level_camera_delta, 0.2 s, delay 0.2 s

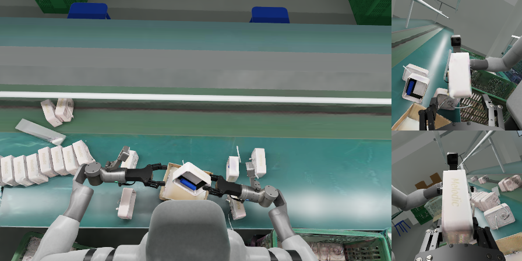R 57 987 257, -96 -23 16, 4 45 89, 42. L -102 961 278, 100 -2 -1, -2 -45 -89, 72. Camera 1258, 2 90 44, 100 -2 0

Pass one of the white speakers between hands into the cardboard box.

R500501500500500500458 L508499500500502498500
